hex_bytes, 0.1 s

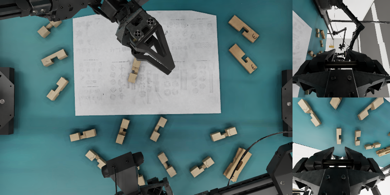R -11 630 -221, 1 100 -1, 93 -1 37, 40. L 41 478 77, 70 2 -71, 4 -100 1, 47. Camera 698, 0 100 2, 100 0 0

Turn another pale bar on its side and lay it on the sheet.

8008008008008008005D87FA7F87FE8008008003F7
